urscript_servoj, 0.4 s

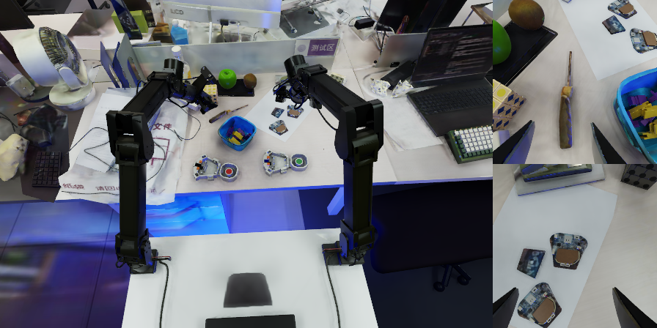R joints 14 122 106 -44 14 27, 525 -210 112, 50 -13 -86, -27 -96 -1, 86. L joints -9 136 121 -40 35 42, 555 108 103, 33 -64 -70, -88 -47 1, 48. Camera -171 -9 830, 52 0 -85, -4 -100 -2
servoj([0.2416, 2.1357, 1.8528, -0.7723, 0.2504, 0.4688]) # right
rq_move(4) # right
servoj([-0.1602, 2.3821, 2.1083, -0.6983, 0.6071, 0.7248]) # left
rq_move(116) # left

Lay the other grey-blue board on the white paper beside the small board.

servoj([0.2719, 2.0303, 1.7612, -0.7946, 0.2411, 0.4572]) # right
rq_move(1) # right
